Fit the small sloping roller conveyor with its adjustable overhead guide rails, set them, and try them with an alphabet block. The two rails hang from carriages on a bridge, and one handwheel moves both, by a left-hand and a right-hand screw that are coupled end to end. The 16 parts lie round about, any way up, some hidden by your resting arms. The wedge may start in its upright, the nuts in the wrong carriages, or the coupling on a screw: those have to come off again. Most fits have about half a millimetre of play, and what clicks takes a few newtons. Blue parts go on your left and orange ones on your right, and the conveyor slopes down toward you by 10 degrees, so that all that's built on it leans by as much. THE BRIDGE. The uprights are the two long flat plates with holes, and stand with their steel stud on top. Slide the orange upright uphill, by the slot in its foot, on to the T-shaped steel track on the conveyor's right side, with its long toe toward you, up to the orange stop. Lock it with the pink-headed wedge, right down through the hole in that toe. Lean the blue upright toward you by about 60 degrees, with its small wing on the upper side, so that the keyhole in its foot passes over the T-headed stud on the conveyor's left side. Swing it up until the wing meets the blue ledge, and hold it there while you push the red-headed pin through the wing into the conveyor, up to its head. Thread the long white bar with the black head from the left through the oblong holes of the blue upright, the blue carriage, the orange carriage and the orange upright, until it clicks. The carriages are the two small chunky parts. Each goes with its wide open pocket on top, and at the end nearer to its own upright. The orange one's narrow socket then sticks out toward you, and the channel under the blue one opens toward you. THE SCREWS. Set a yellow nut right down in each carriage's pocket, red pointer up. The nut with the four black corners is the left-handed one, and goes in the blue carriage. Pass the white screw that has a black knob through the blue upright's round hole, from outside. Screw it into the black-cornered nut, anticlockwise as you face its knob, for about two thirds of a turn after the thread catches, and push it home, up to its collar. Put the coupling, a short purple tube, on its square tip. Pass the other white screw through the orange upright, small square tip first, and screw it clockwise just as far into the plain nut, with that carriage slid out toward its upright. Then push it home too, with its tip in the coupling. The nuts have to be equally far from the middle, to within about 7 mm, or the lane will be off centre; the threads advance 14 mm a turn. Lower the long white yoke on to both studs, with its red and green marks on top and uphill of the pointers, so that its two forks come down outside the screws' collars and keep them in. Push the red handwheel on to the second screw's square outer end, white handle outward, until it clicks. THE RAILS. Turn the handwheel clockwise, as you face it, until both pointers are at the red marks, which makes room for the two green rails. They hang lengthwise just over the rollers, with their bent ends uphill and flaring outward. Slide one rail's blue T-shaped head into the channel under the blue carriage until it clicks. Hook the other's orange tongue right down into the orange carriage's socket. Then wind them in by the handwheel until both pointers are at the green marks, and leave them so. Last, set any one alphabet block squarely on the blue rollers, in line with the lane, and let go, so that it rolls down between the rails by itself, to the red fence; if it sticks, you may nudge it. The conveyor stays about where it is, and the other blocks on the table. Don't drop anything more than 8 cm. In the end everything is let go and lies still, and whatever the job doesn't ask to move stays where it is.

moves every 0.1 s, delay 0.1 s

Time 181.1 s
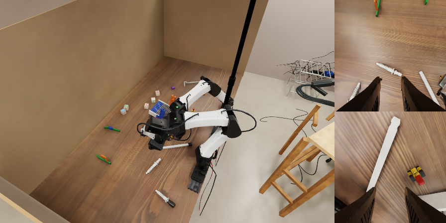C546 R515745435504600498457503590043 L478707394453586519533498594028

R511487487498528499500
R513489488498526499500
R508494492498519500500
R506497496498512500500
R501496498498507501500
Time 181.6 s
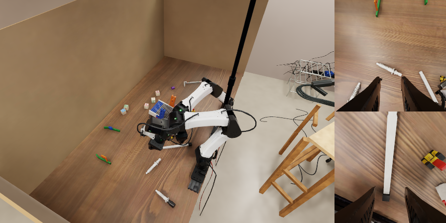C546 R520747431506600498483503599043 L478707394452586519533498594028

R501495499498505501500
R500496498498503502500
R501497498498502502500
R501497498
R501494498
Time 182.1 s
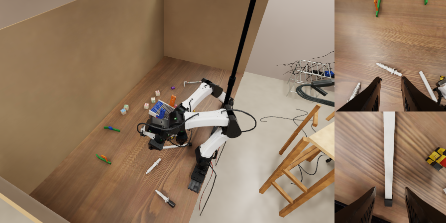C546 R521750430506600497486503599043 L478707394453586519533498594028

R500491499
R499489499
R499489499
R499488499
R499488499
R498488499
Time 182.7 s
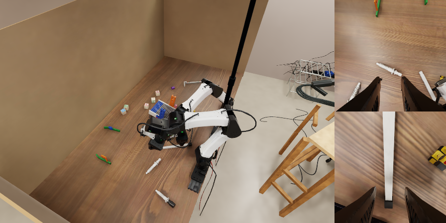C546 R521751430506600498487503599043 L478707394453586519533498594028

R498488498
R498490498
R499494499
hold
hold
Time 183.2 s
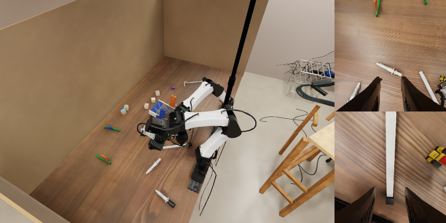C546 R521748430504600496487505599043 L478707394453586519533498594028

hold
R500512501502501499500
R501521502502501499500
R502523502503501498500
R504527504504501497500
R503529503504500497500
R504530504504500497500
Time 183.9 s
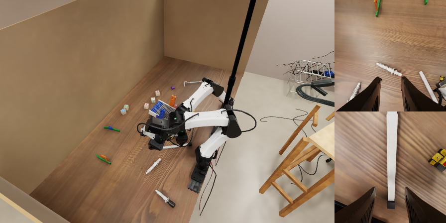C546 R520750429502600494488506599043 L478707394453586519533498594028

R505532506505500496500
R505531506505500496500
R505531505505500496500
R504522504504500497500
R503514503502500498500
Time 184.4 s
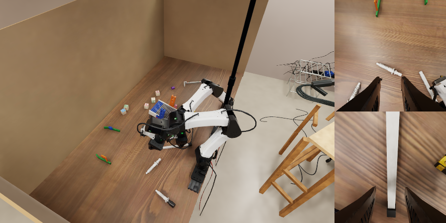C546 R520754429502600495488506599043 L478707394453586519533498594028

R503512503502500498483
R503512503502500498483
R503511503502500498492
R503511503
R502511503
